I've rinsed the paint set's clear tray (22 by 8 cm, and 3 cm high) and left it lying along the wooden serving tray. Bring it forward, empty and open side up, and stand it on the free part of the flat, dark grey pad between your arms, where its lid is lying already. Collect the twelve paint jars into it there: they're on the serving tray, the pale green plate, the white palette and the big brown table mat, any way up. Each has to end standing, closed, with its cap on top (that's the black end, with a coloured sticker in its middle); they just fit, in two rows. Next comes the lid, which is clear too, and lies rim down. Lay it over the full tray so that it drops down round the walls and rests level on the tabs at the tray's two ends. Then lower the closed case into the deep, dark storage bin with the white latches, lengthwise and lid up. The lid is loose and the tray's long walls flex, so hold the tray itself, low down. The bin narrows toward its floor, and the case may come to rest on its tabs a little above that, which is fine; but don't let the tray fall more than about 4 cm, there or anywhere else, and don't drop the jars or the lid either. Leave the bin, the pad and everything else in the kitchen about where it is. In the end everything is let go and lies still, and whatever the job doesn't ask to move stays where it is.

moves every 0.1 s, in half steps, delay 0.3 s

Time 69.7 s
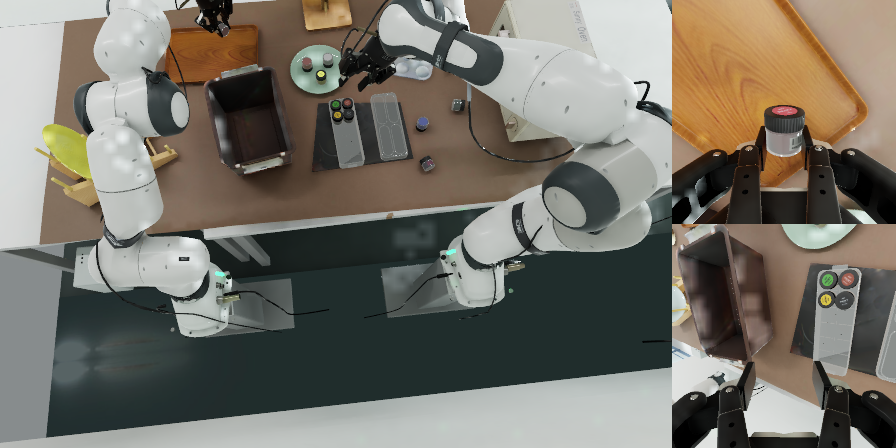C574 R505708404446583490583555513056e601629311 L410748483506600501565496576032e396668363

R459512470498496520500 L547464453509538487490
R466516480500496516500 L540474464509530489490
R471520487501498512500 L543470456511534487490
R476520496501498508500 L547466451513538487490
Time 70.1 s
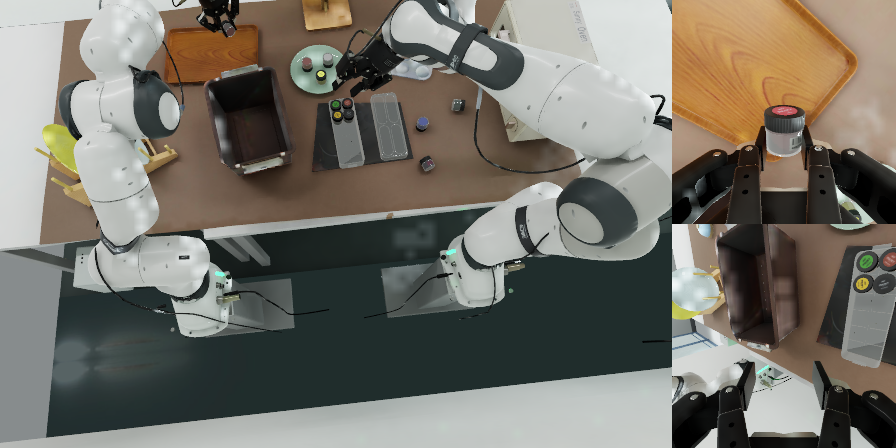C574 R501703396435575487574566512056e605629306 L417741477512599500578491562032e395660357

R482516500501498508500 L536474462511530489490
R484512502501498506500 L539470454511532489490
R485510505501498506500 L545466450513538487490
R487508505501498506500 L536474462511530489490
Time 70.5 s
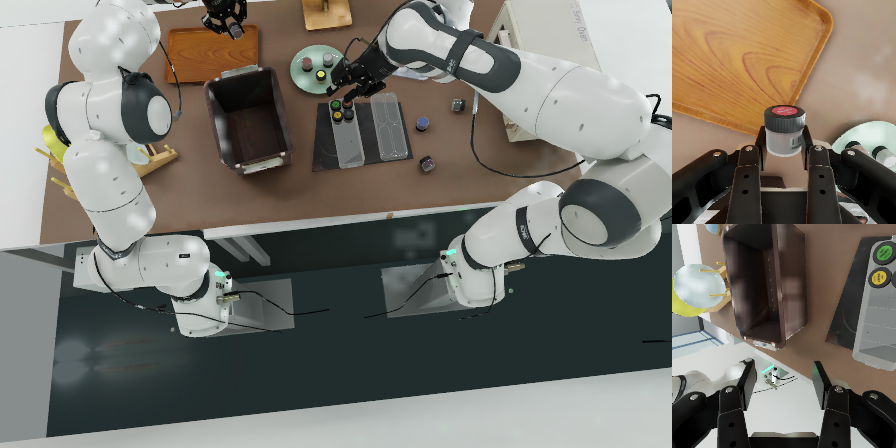C574 R497705394432573486572569512056e606629306 L424737470518598502587484546032e395653351

R487508505501498506500 L541472456515532490490
R487508505501498506500 L545470450517536488490
R489510505 L536476462515530490490
R491510505 L539474454515532490490
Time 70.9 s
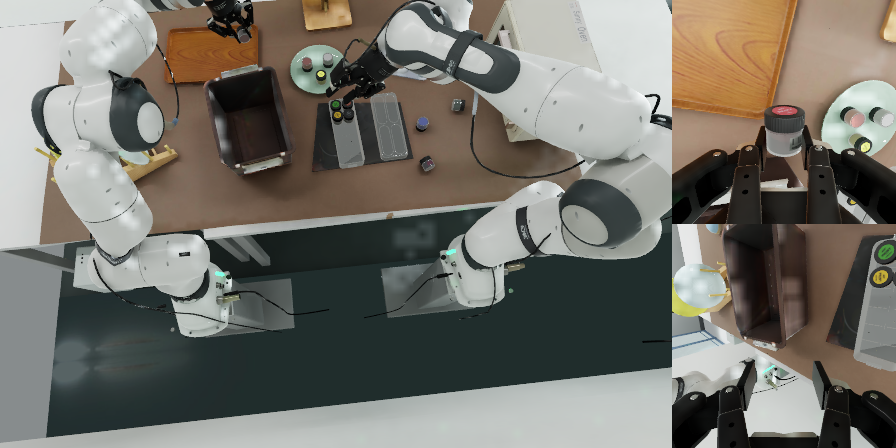C574 R497705393432572486571569512056e606629306 L431733463523597502593478529032e395647345

R494506503 L543470450517536490490
R496502502 L534476463515528490490
L539474458519530490490
R498494502 L543472452521534488490
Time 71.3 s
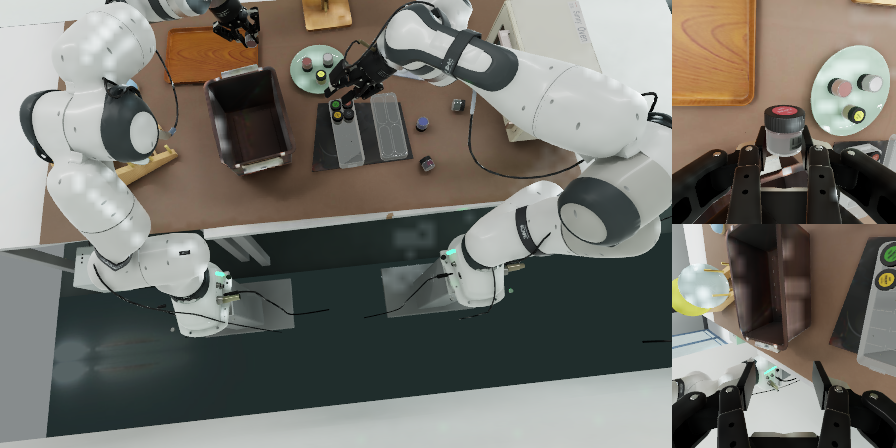C574 R496706394431571486569571513056e605629307 L437730457527596503595473513032e395643339

R498494502 L534478463517528490490
R498494502 L537476456519530492490
R498494502 L543474450523534490490
L534476463519526490490
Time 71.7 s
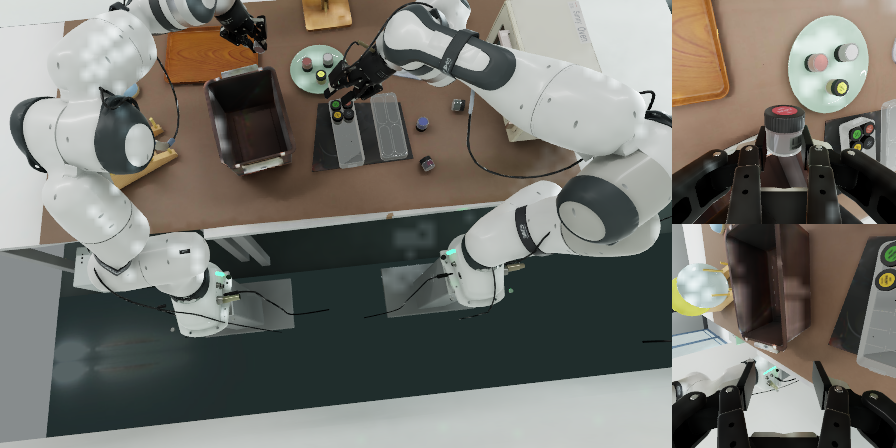C574 R496707394431571486569571513056e605629307 L445727449534594504594467492032e397639331

L537476456521530490490
L541474450525534491490
L532476465521526492490
L537476456523528490490
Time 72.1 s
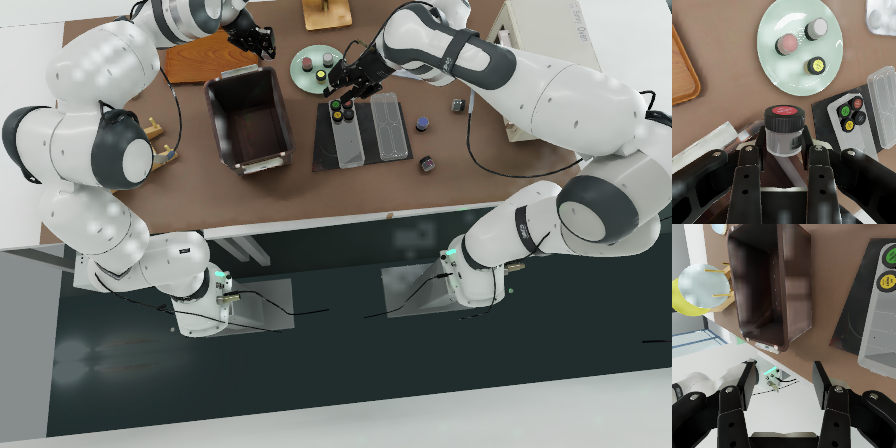C574 R495706394430570486569571513056e605629307 L451725441538592504590464474032e399635324

L543474450525532491490
L534478463523526490490
L539478456525528493490
L545476450529532491490
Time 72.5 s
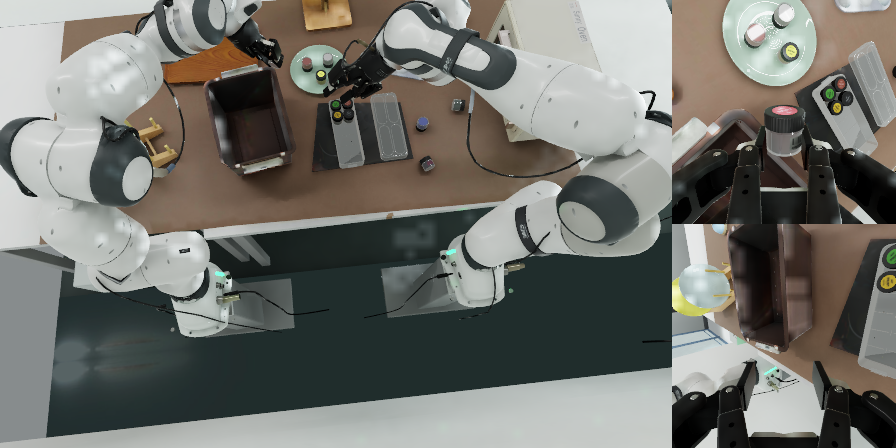C574 R495706394430570486569571513056e605629307 L457723433543590505582463457032e401633317

L540476462525524493490
L545476454527526491490
L550474447529530489490
L540478462525526491490
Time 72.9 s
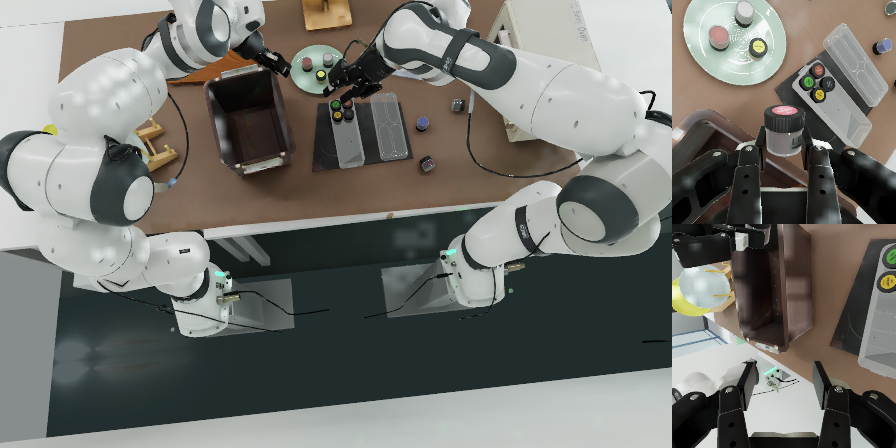C574 R495706394430570486569571513056e605629307 L463722425548588506572464441032e403631309

L543478454529528491490
L550476449531530491490
L542476462527524491490
L545476454529526491490
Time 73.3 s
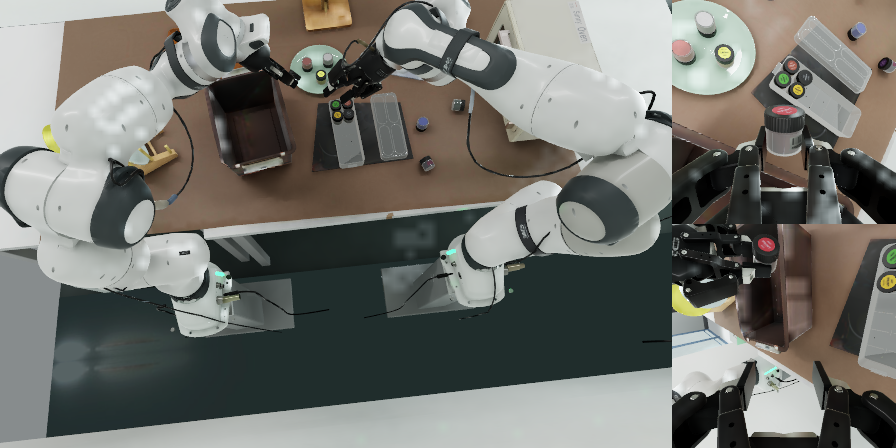C574 R495706394430570486569571513056e605629307 L469721417552585507561468427032e404630301

L550472447533530489490
L540474460527524491490
L545472454529526491490
L549468451533528489490
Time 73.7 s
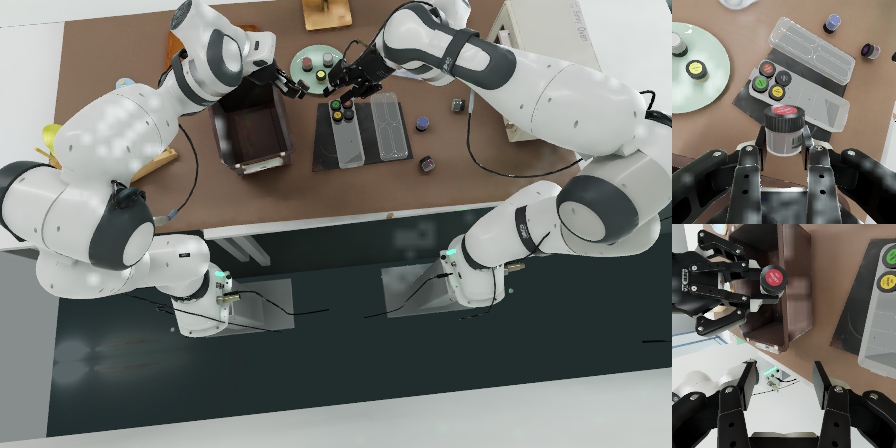C574 R495706394430570486569571513056e605629308 L475721409557582508548475416032e405630294

L542470464527522491490
L546464467527520491490
L547460473525518491490
L549456477525518491490
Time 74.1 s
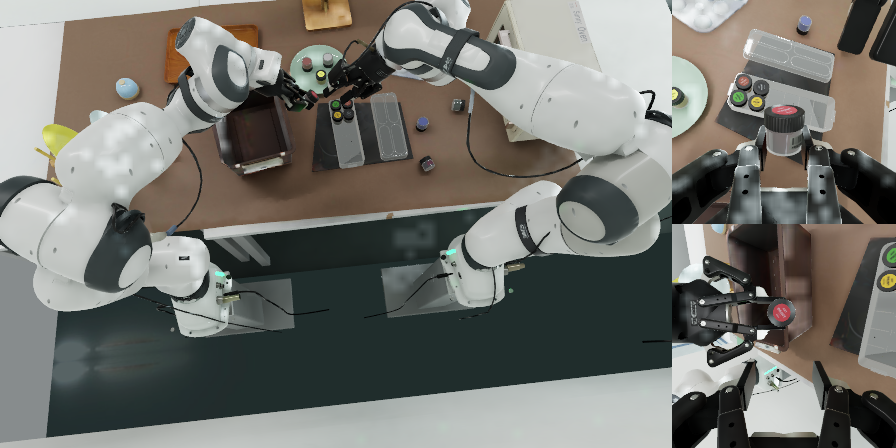C574 R495706394430570486569571513056e605629308 L481720401561579509534484407032e405630288

L538462486519512492490
L535462494515510493490
L532460499513506493490
L534460502513506493490
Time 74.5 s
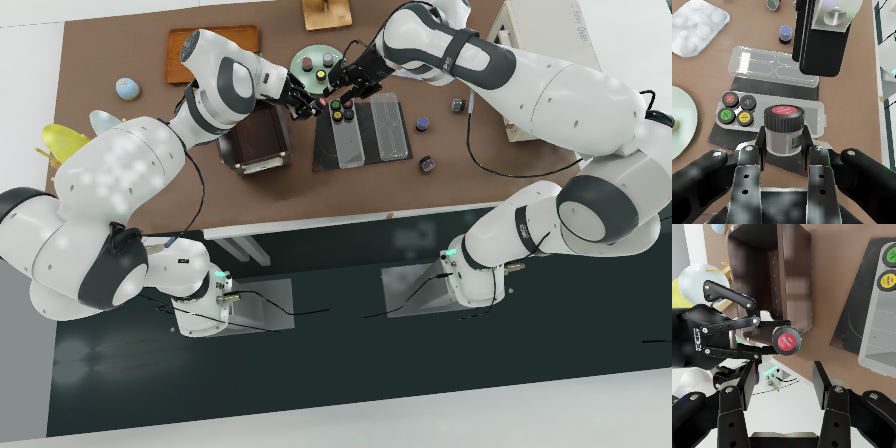C574 R495706394430570486569571513056e605629308 L486718395563577511525493403032e405631283

L536458504511506493490
L538458504511506493490
L534460505509504493490
L535458510509502493490
